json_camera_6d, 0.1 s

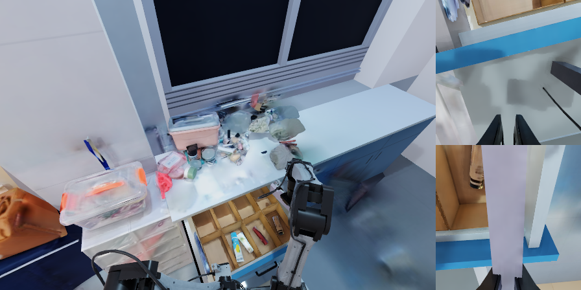R 342 282 881, 20 81 55, 90 -37 22, 9. L 29 530 683, 4 56 83, 98 -18 8, 11. Camera 886, -2 -70 -71
{"right": {"position": [0.342, 0.282, 0.881], "rotation": [-0.383, -0.452, 0.806, 0.902, -0.369, 0.222], "gripper": 0.009}, "left": {"position": [0.029, 0.530, 0.683], "rotation": [-0.195, -0.810, 0.553, 0.980, -0.182, 0.078], "gripper": 0.011}}

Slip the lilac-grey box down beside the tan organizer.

{"right": {"position": [0.361, 0.284, 0.892], "rotation": [-0.379, -0.429, 0.820, 0.893, -0.403, 0.202], "gripper": 0.000}, "left": {"position": [0.016, 0.536, 0.698], "rotation": [-0.206, -0.842, 0.498, 0.978, -0.156, 0.141], "gripper": 0.010}}
